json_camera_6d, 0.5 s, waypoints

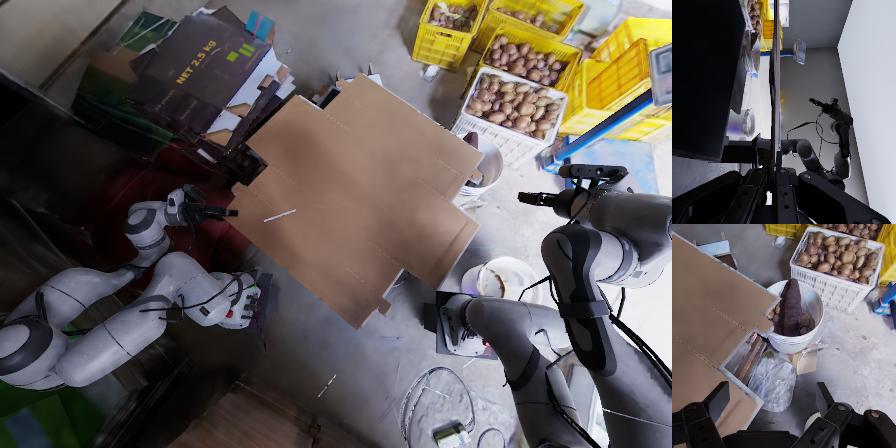R 576 -80 737, 6 -25 97, 100 7 -5, 88. L -365 -37 919, 100 0 0, 0 -25 -97, 6. Camera 1466, -4 -27 -96
{"right": {"position": [0.576, -0.080, 0.737], "rotation": [0.061, -0.966, -0.249, 0.996, 0.075, -0.045], "gripper": 0.088}, "left": {"position": [-0.365, -0.037, 0.919], "rotation": [0.002, -0.968, 0.251, 0.004, -0.251, -0.968], "gripper": 0.006}}

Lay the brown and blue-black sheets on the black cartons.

{"right": {"position": [0.576, -0.080, 0.737], "rotation": [0.061, -0.966, -0.249, 0.996, 0.074, -0.045], "gripper": 0.088}, "left": {"position": [-0.369, -0.054, 0.844], "rotation": [-0.005, -0.971, 0.240, -0.063, -0.240, -0.969], "gripper": 0.000}}
